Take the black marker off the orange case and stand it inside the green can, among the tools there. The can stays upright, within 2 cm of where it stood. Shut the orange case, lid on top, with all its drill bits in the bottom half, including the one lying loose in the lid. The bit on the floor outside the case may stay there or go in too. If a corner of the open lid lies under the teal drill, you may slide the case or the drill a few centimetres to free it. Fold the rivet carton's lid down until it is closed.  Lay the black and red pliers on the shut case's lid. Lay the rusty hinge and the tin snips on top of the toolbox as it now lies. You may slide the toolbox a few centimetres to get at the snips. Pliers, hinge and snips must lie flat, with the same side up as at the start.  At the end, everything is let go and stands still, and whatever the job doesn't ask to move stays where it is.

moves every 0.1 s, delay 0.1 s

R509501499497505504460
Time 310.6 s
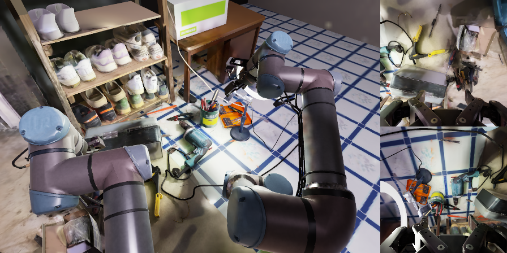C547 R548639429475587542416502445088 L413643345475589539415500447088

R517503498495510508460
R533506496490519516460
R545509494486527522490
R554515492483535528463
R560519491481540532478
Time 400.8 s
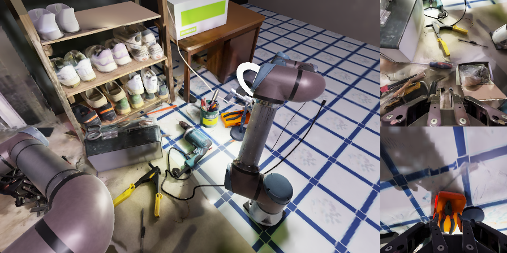C547 R598713501458589482540500408042 L362690326530595512540499408022

L494530403505497490500
L498534415504498492500
L501534437503499494500
L502534456502499496500
L502526474502499497500
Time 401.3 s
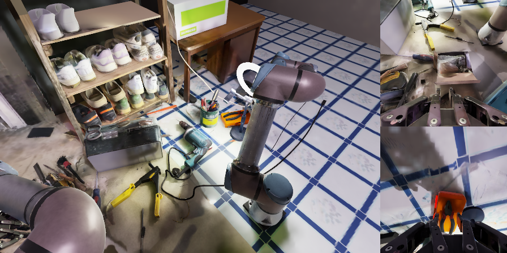C547 R598713501458589482540500408042 L360699301537591517543500410022

L501519486
L501511493
L501507496
L500504498
L500503498
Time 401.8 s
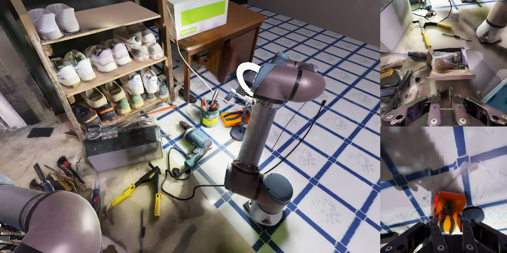C547 R598713501458589482540500408042 L361703297538591519543500410022

L500502499
hold
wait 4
L501512499
L501524498
L503536498
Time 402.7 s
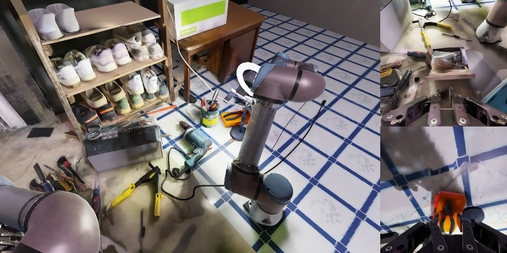C547 R598713501458589482540500408042 L361705297539590519543500410022

L504543497
L513537502
L522528507
L527509511
L530491514
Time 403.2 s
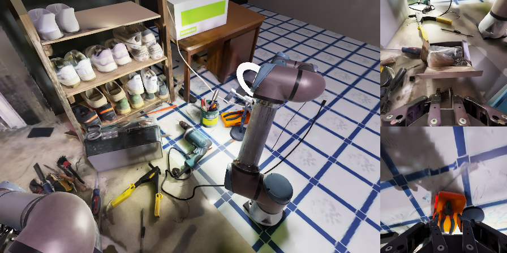C547 R598713501458589482540500408042 L364716297539590518543500410022

L534480517
L539476519
L544481522
L548487523
L549499524
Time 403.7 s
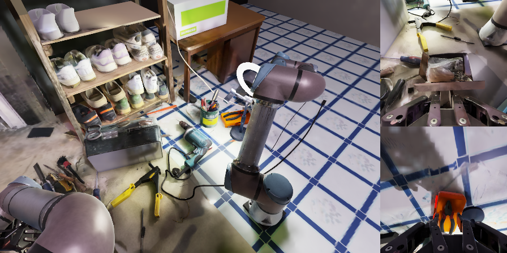C547 R598713501458589482540500408042 L376710303539590518543500410022

L548509524
L542516520
L535520517
L526520513
L519518510
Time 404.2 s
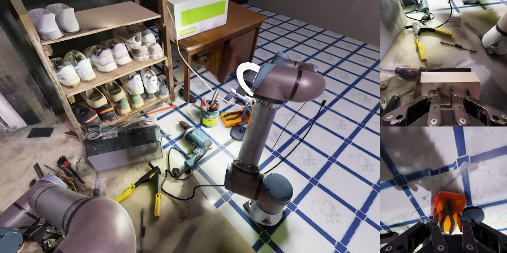C547 R598713501458589482540500408042 L388714309539590518543500410022

L514516507
L510514505
L507510504
L504506503
L502503502
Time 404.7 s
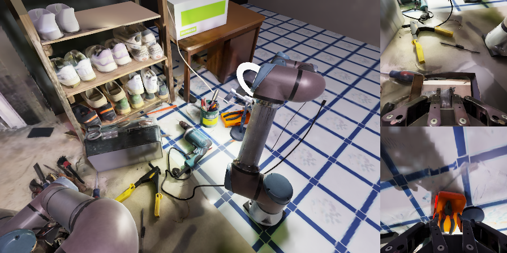C547 R598713501458589482540500408042 L392719311539590518543500410022

L501501501
hold
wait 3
L500489500
L500478500
L500458500
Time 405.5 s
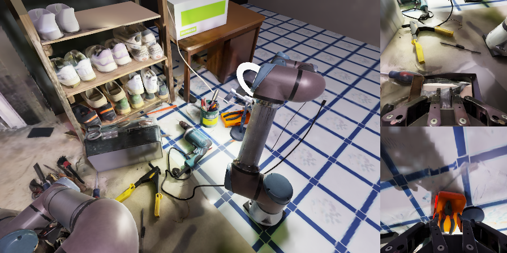C547 R598713501458589482540500408042 L393718311539590518543500410022

L498441500
L495429499
L492421497
L490424495
L489429494
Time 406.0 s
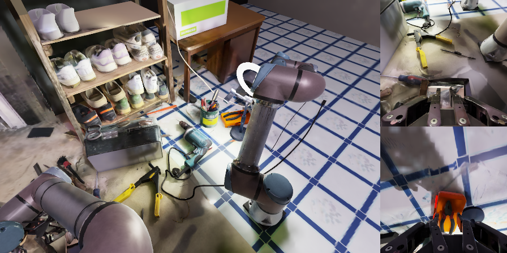C547 R598713501458589482540500408042 L391700311539590518543500410022

L490442494
L492454495
L494469496
L496481497
L498489498
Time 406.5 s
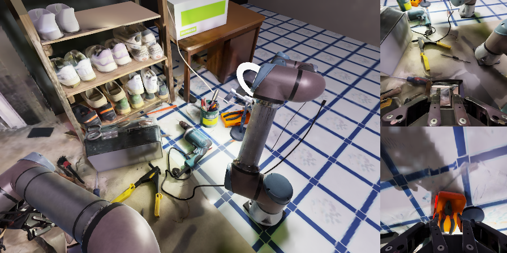C547 R598713501458589482540500408042 L389685309539590518543500410022

L498494499
L499496499
L499498500
hold
hold
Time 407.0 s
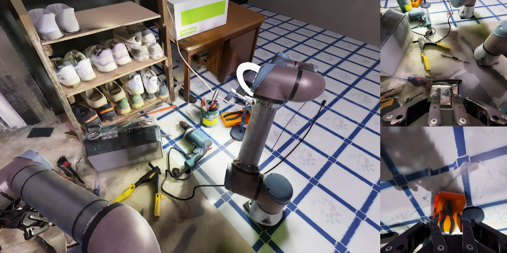C547 R598713501458589482540500408042 L388684309538590519543500410022

hold
hold
hold
hold
hold
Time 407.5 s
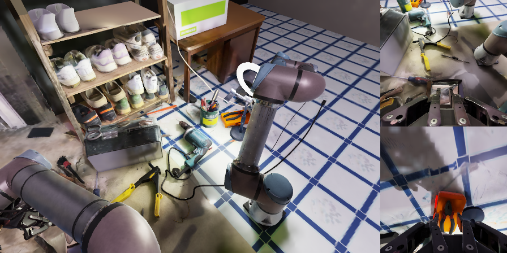C547 R598713501458589482540500408042 L388683309538590519543500410022

hold
hold
hold
hold
hold
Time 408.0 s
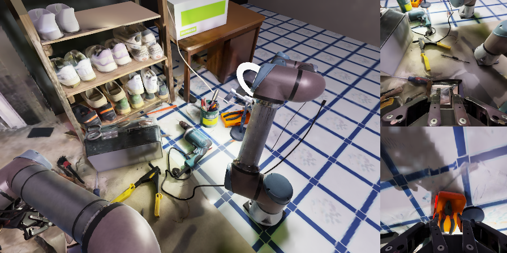C547 R598713501458589482540500408042 L388684309538590519543500410022

hold
hold
hold
hold
hold
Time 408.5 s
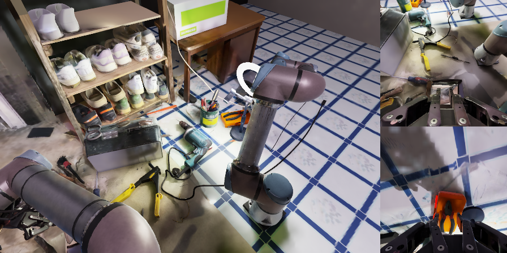C547 R598713501458589482540500408042 L388684309538590519543500410022

done
